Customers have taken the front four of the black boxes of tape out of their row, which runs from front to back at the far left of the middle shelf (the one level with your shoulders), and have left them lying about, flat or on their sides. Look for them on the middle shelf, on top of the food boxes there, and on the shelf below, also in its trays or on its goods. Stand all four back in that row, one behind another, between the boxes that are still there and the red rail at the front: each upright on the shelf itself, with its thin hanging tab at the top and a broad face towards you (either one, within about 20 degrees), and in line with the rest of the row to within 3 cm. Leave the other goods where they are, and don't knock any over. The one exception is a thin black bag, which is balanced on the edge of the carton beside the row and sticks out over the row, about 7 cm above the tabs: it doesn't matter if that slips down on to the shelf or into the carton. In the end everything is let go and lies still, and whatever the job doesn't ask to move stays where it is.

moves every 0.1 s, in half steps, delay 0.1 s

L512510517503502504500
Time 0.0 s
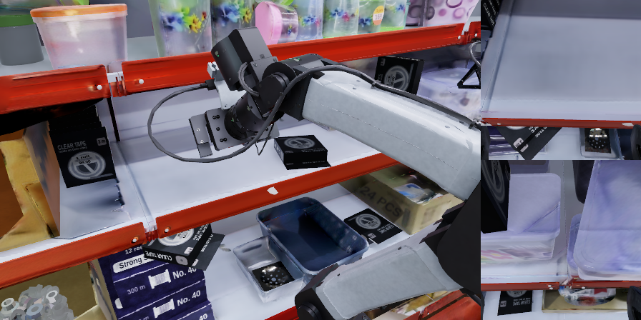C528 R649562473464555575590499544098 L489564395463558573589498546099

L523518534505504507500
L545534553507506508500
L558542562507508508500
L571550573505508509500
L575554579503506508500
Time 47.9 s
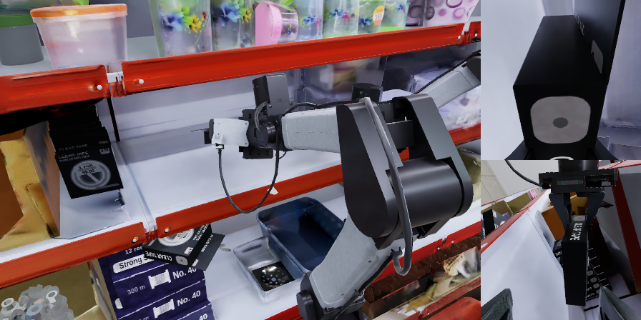C528 R541583438410503457480409535060 L494578430458540581506412546027

R614554491521542484500 L417516430459452560500
R605576505520540483500 L422516428456450557500
R600592514518536482500 L430514430455450554500
R591604527516534481500 L436514435455450549500
R587606536518534482500 L437522438451448545500
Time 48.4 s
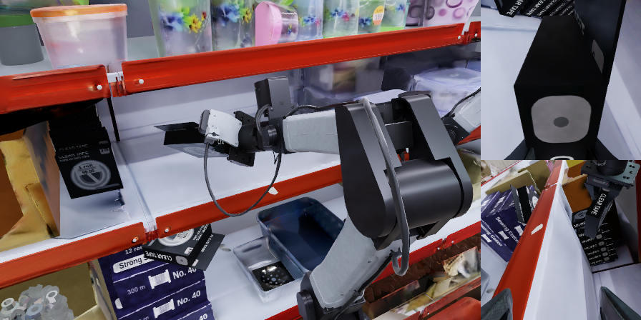C528 R565596433405518475475408530060 L479577419422532554517428567028

R581606540518532482500 L437532442445446540500
R578606541516530481500 L437532447442446536500
R575606546516528481500 L433530456440446531500
R573608547514526480500 L427522464440446526500
R569616545512526477500 L413510473443446521500
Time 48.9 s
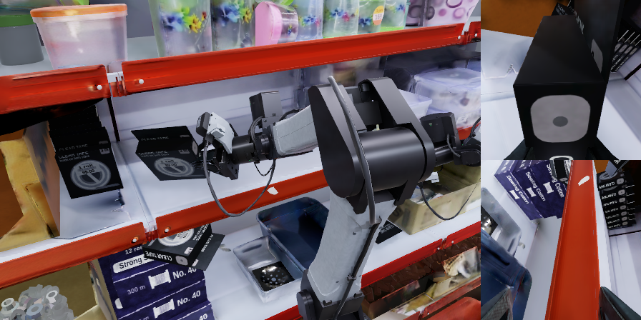C528 R580614440404529494471408526060 L467584412404525516504459591028

R570620544509526473500 L404506477446448515500
R568614543507526472500 L394506483448452510500
R567610544509526473500 L388512487447456503500
R565606544509524473500 L383514489451462496500
R565606544507524472500 L383514493457466492500
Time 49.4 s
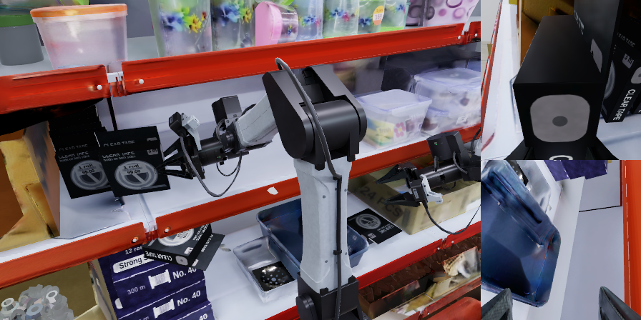C528 R592633447410542509462411526060 L445587411404518478476490597028

R565600541507522472500 L394512497466474492500
R564598538506522474500 L406512500474480494500
R563596536506520474500 L426512510480488495500
R565596532506520474500 L437514518483492494500
R560590532505520476500 L449516526487496494500
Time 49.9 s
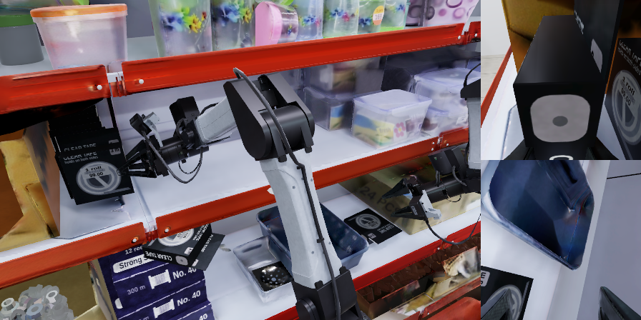C528 R602650455418553522453416527060 L426588414408517464464504593028

R558584531505518476500 L455518531491496496500
R552576530504518478500 L463524526495496497500
R548568530505516480500 L468532520
R543564526504514482500 L479538507495498497500
R542560523504514484500 L485542499495498497500
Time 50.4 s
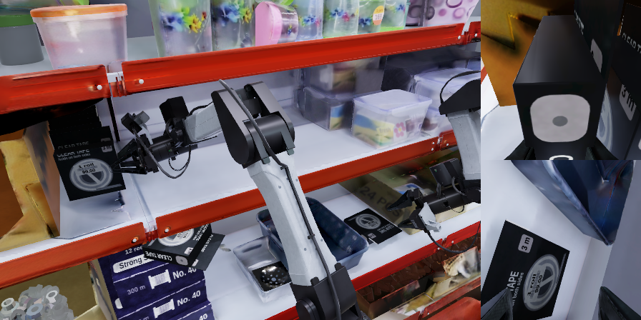C528 R611663460427561530446421529060 L420591420408517464464505593028

R540554518504514484500 L489542495495498497500
R538552514501512485500 L492550489492498494500
R531540509501510489500 L493550488490498493500
R524528505500508491500 L494548486490496493500
R518520500499506493500 L494542486490496493500
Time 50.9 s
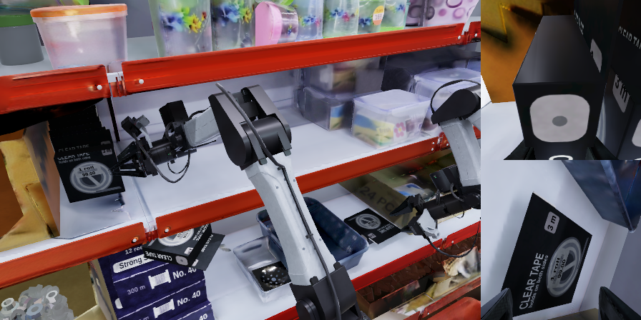C528 R614669463431564535444423530060 L420593421408516464464503593028

R517518497498506495500 L495538487490498493500
R515518496498504495500 L495534487492498494500
R515518496498504495500 L496534485492498494500
R514514498497504496500 L495530487492498494500
R509508500 L497524492494498495500
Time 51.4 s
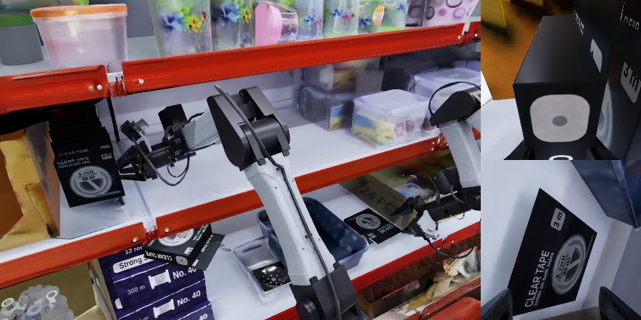C528 R615670463433565536443424531060 L419596420409517463463506593028

R504504502 L499512497
L500506500
L499506502
L499506502
L499504502
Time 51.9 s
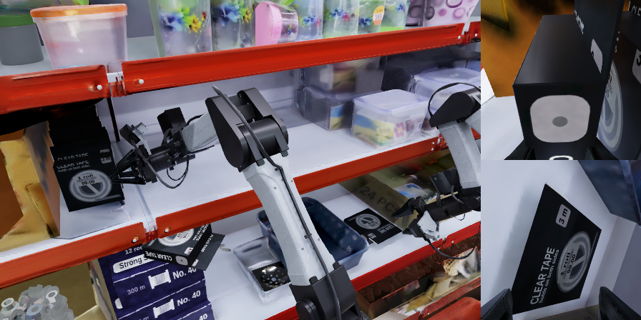C528 R616671463433565536443424531060 L419596419409517462462507592028

L499504502
L498504504
L498504504
L498504504
L498504504
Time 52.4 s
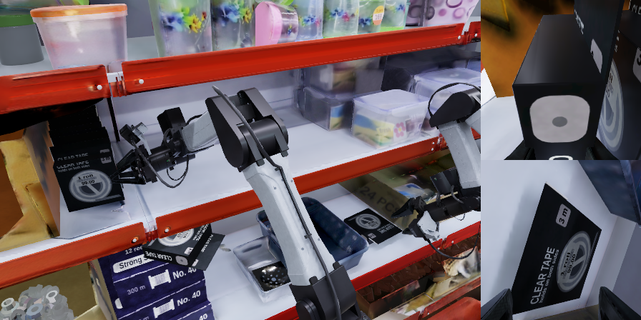C528 R616671463433565536443424531060 L419596419409517461462508592028

L498504504
R494512499 L498504504500502500523
R488526501500502500500 L499502502500502500523
R487536500 L504498504502502501513
R484536501 L512484504505504503500
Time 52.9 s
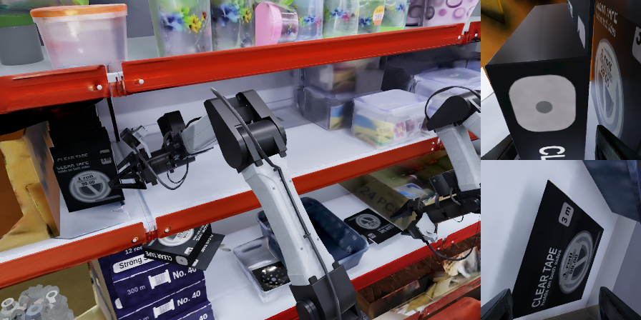C528 R616674465434565538443424531060 L419599419409518461463511592050

R479532501 L522480509505506503500
R477526502 L532478511505508503500
R475520505 L541468516506510505500
R475518505 L547458521508510506500
R472516506 L554446527510512507500
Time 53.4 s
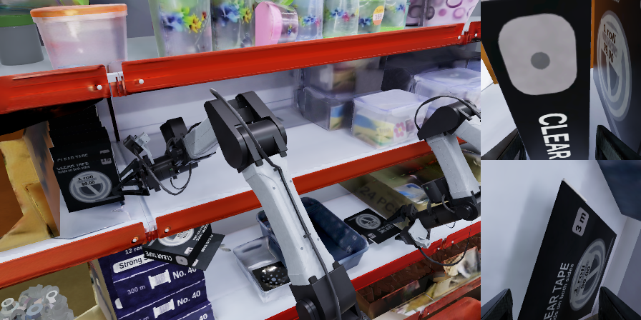C528 R612679467433564538443423530060 L422604420409519463466515593050

R471518504 L553434524513512509500
R470514503 L542436514513508509500
R471512505 L527440509513506509500
R479508501 L518444504513504509500
R486504497 L516446504512502508500
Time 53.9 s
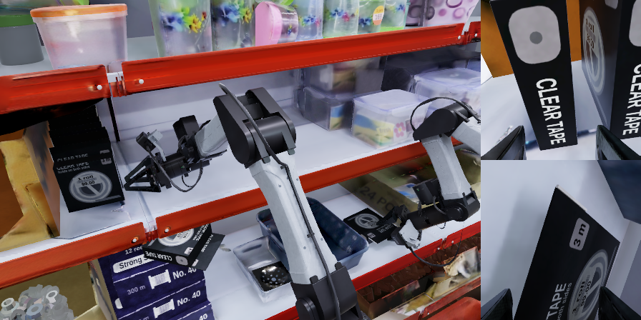C528 R607682469434565538443424531060 L427603422407519467469514594050

R492504494 L516446504512502508500
R493504492 L515444505512502508500
R493504492 L514450503510502507500
R493504492 L508464502508500506500
R495502493 L504484500
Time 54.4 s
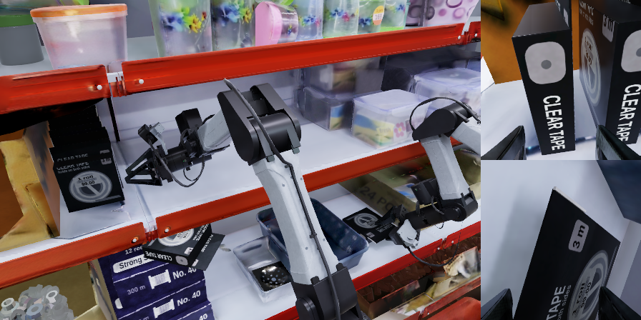C528 R607682469434565537443424532060 L428596423406517469470509595050

R497500496
R499500497
hold
hold
hold
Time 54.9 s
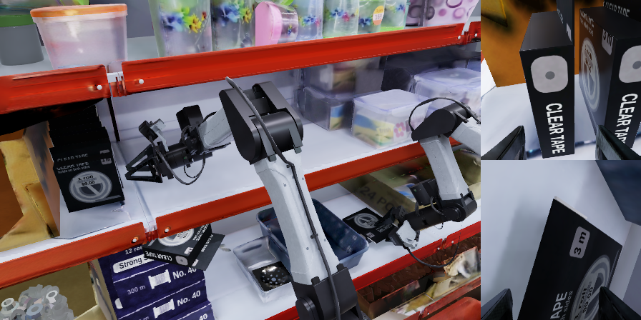C528 R606683468434566537443425533060 L429596423406517469470508595050

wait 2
L500504500
L500504500
L500504500
R485470508504500506460 L504496496496510498521
R471440517507500512460 L507488490494518499521
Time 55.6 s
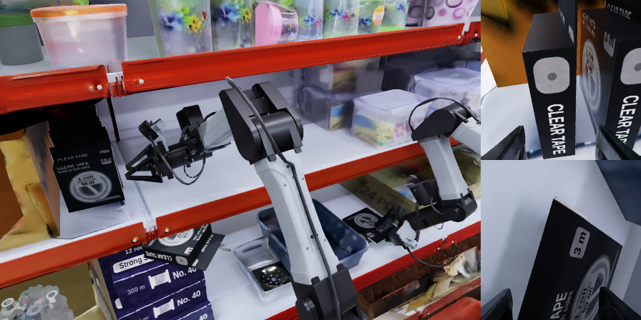C528 R606683468434566537443425533039 L429596423406516469470505595061

R460414527512500517462 L518474473479532497510
R458404531513502520479 L525456463471542495500
R470426521510502516491 L533452447459554497500
R486456506502502510495 L536458442453562499500
R502476496 L533474434445568504500
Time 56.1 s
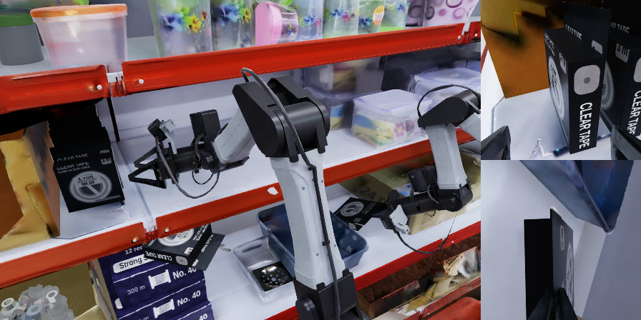C528 R598668474427554542452416526003 L437589412401511491492512599070

R508480493 L532482435444572510500
R516478486 L536490442443576516500
R520472483 L540496451445578522500
R522464482 L545506460445580526500
R524460483 L552514468447580530500
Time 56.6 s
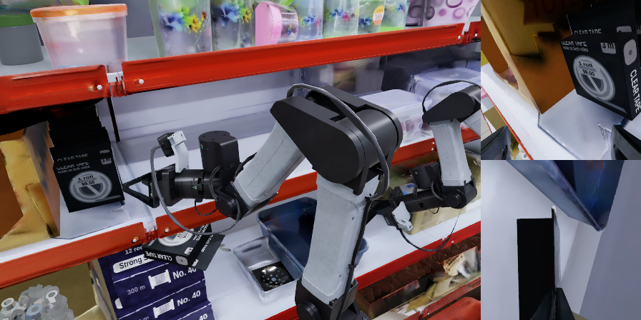C528 R600664471427555541452416527001 L444587391403504525525539589070

R515466492 L557524479448580532500
R504472502 L564532487449580535500
R498476508504500504499 L566544497449580535500
R497476510504500504499 L569554501449578535500
R497476510506500505499 L566568506448578532500
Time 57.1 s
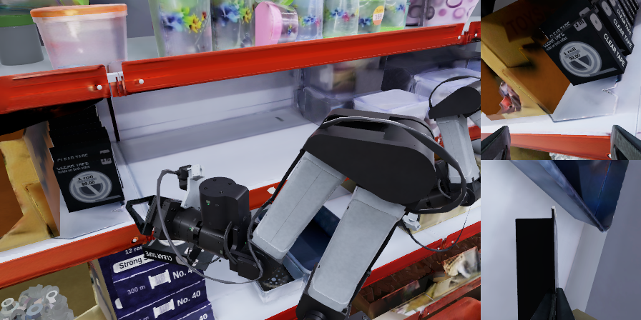C528 R602663468428558540450418529002 L451591379418497558541567562070

R497476510506500505499 L564588505448576528500
R498482508504500504499 L563594504453574528500
R498486508 L562596502457572528500
R499490506 L564598501463570531500
R499494502 L563588498469570536500
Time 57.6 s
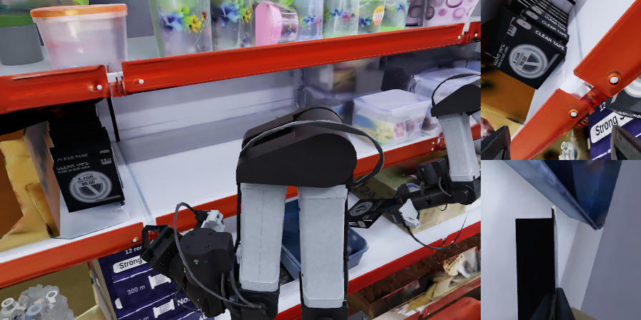C528 R602660469428556541452417528002 L458610376443508582546585524070

R500498500 L562580502478566540500
L559570502483564547500
L561564512489558548500
L560554519494554553500
L554546531497548547500
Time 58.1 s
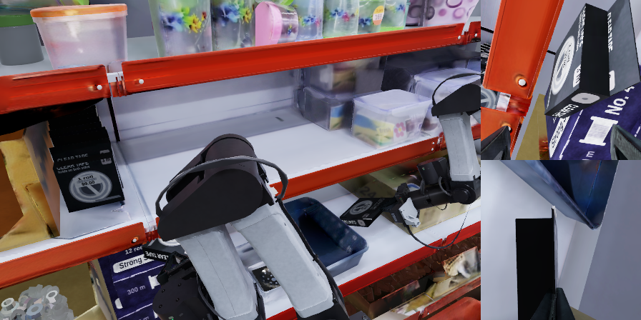C528 R602660469427555541452416527002 L468626376471511595534594499070

L548536542499546547500
L541524552500540540500
L536518554500536531500
L530508553500530522500
L524504550501526516500
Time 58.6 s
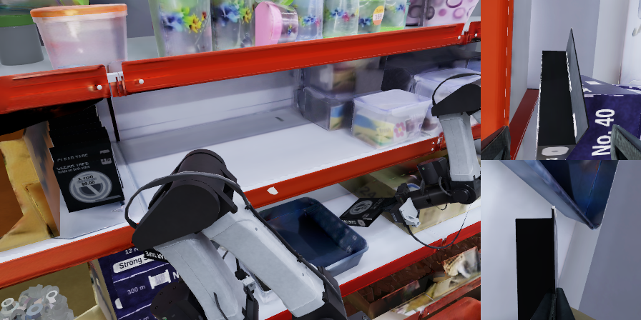C528 R602660469427555541452416527002 L475631386491510599509599491070

L515506532500516509500
L506508514501508503500
L501508503
L502508501
L502508501502506496500
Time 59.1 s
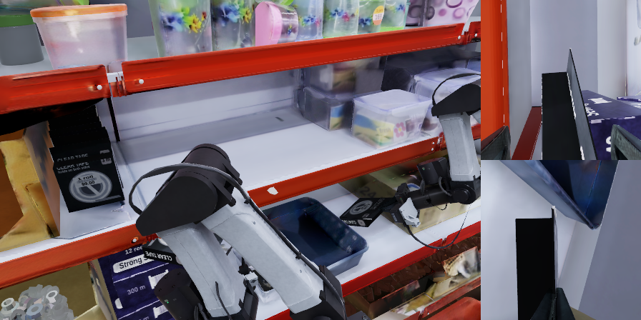C528 R602660469427555541452416527002 L476631390496510599504599490070

L502506501502506496500
L504504500502506496500
L507502499503506499500
L507500499
L504500500
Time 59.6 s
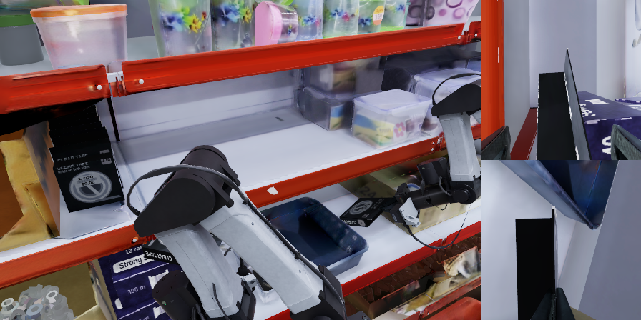C528 R602660469427555541452416527002 L476632390498510600505599491070

hold
hold
hold
hold
hold
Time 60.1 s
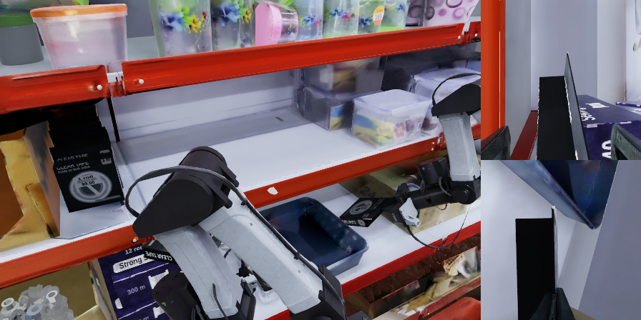C528 R602660469427555541452416527002 L477632390499509600505599491070

hold
L488500501
L478500505502502501500
L471500505504504502500
L472500506504506497500
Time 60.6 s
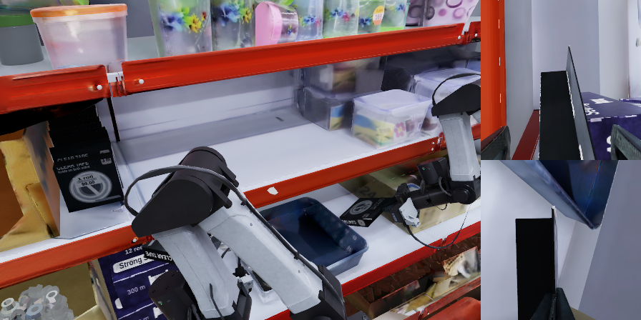C528 R602660469427555541452416527002 L473632391499508600501600492070

L475500505503506495500
L475500505503506495500
L473500505504506497500
L473502505504506497500
L485504504501504494500
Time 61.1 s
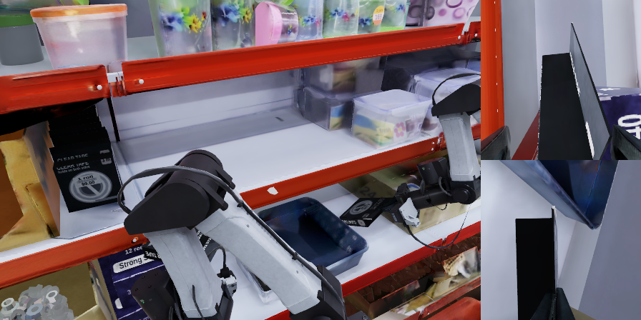C528 R602660469427555541452416527002 L467631393503505600498600495070

L495502502500502491500
L502500501501502494500
hold
hold
hold
